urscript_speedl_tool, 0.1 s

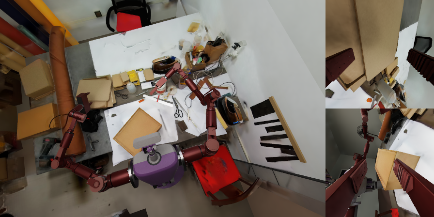R -92 1102 386, -69 26 -67, 0 94 35, 46. L -676 1252 388, -2 76 65, 1 -65 76, 92. Camera 1417, 0 97 23, 100 0 0

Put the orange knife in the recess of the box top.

speedl(in_tool([0.000, 0.000, 0.000, 0.00, 0.00, 0.00]), a=5) # right
rq_move(127) # right
speedl(in_tool([0.004, 0.068, -0.254, 0.07, -0.02, -0.02]), a=5) # left
rq_move(0) # left
